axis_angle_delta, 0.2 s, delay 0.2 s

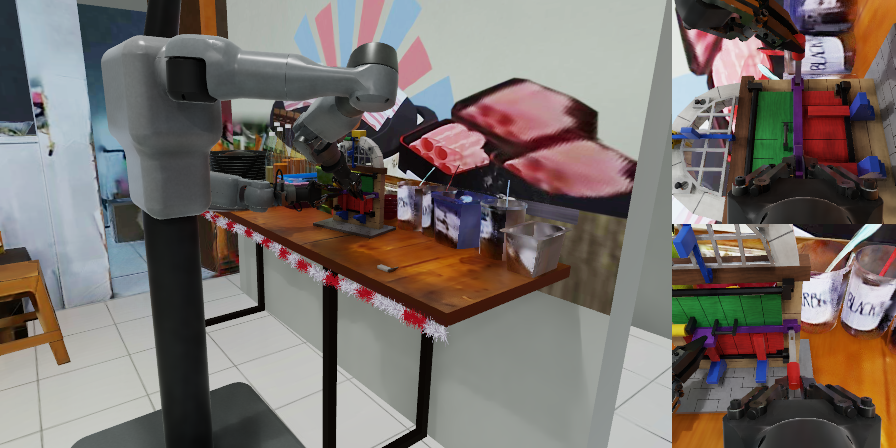R 552 -55 129, 69 18 -70, 25 -97 -1, 15. L 579 74 127, 96 -27 0, 1 0 -100, 10. Camera -308 -1114 399, 57 78 -25, 81 -58 1

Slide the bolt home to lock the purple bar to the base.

right position: 1.0 0.3 0.1; gripper: 0.0
left position: -0.1 -0.1 0.0; rotation: 0.72 0.14 0.67 0.2; gripper: 0.0
